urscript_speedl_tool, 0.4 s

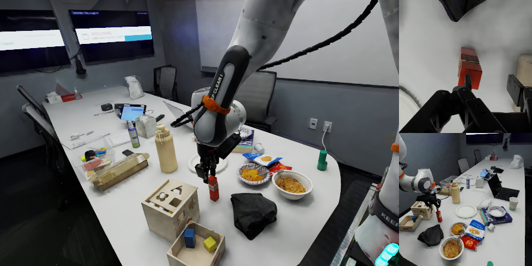R -6 481 606, -1 100 1, -56 0 -83, 49. Camera 615, -4 43 90, 100 10 0

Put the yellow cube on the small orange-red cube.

speedl(in_tool([0.030, 0.103, 0.001, 0.02, 0.02, -0.68]), a=5)
rq_move(134)
